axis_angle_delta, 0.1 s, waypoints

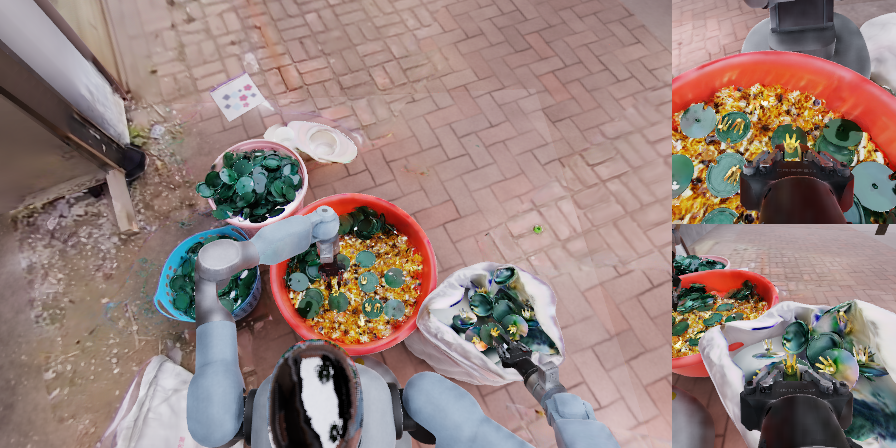R 173 -516 569, 72 19 -67, 25 -97 0, 20. L 361 -33 457, -51 -9 -86, 1 99 -10, 22. Camera 43 -36 1774, 40 -1 -92, -5 -100 -1

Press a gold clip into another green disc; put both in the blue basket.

right position: 0.0 0.1 0.0; rotation: -0.24 -0.28 0.93 0.1; gripper: 0.0
left position: 0.1 0.0 0.0; rotation: -0.72 0.61 0.33 0.5; gripper: 0.0
